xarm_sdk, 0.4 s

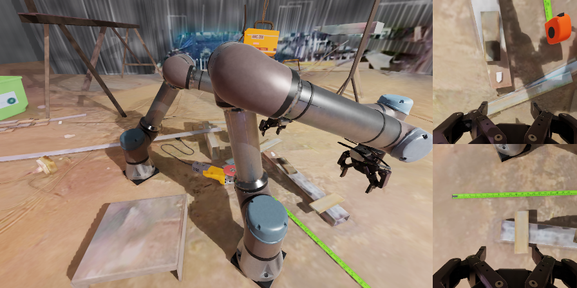R 360 -534 192, 0 0 -100, 41 91 0, 87. L 563 -104 172, 18 21 -96, -77 64 0, 83. Camera -363 -475 670, 66 55 -51, 64 -77 0
right.set_servo_cartesian([359.8, -533.5, 192.1, -180.0, 0.2, 155.8])
right.set_gripper_position(845)
left.set_servo_cartesian([563.4, -103.7, 171.6, -179.9, 16.1, -129.7])
left.set_gripper_position(802)

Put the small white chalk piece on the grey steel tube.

right.set_servo_cartesian([359.8, -533.5, 192.1, -180.0, 0.1, 155.8])
right.set_gripper_position(850)
left.set_servo_cartesian([559.5, -91.1, 186.0, -180.3, 15.8, -129.8])
left.set_gripper_position(849)
